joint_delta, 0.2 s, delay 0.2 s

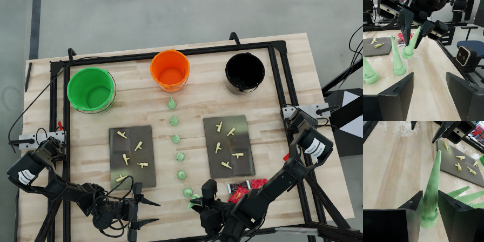R joints 45 122 73 -6 48 13, -241 -32 72, 26 80 -53, 88 3 47, 17. L joints -48 114 35 60 -36 -12, -253 98 79, -18 -95 -27, -98 18 0, 40. Camera -194 -6 1035, 25 -2 -97, -11 -99 -1

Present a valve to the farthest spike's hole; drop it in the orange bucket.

R513527471640549515483 L500500500500500500499
